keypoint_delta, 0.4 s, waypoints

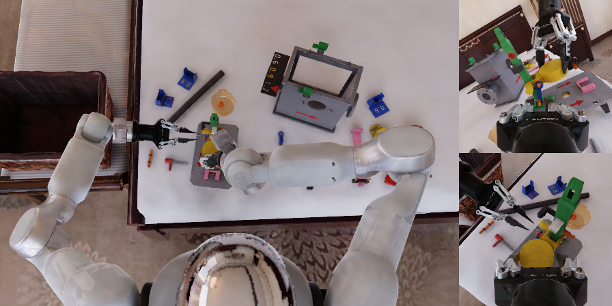R -36 1152 379, -28 86 42, 84 0 54, 72. L -96 1170 432, 96 29 3, -11 45 -89, 18. Camera 1278, 1 95 31, 100 -1 0

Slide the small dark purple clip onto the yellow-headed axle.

R502499500496501497509500504 L498498501501498503499502495
